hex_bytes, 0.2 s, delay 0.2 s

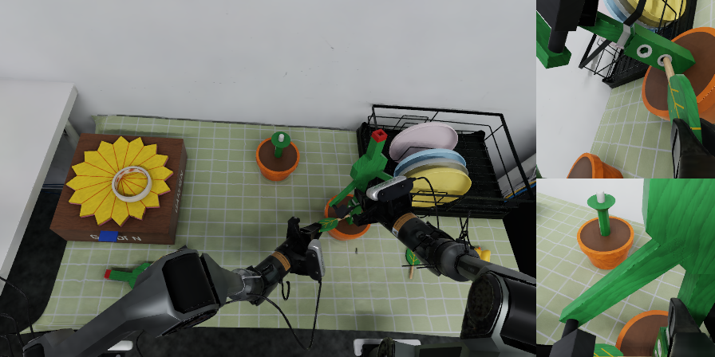R 273 696 348, -36 52 77, 90 0 43, 16. L 181 790 289, 68 27 68, 25 79 -57, 6. Camera 893, 7 88 47, 100 -8 0

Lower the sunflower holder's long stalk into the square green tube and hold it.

800800800800800800FFF80A7F9822800800800FFF
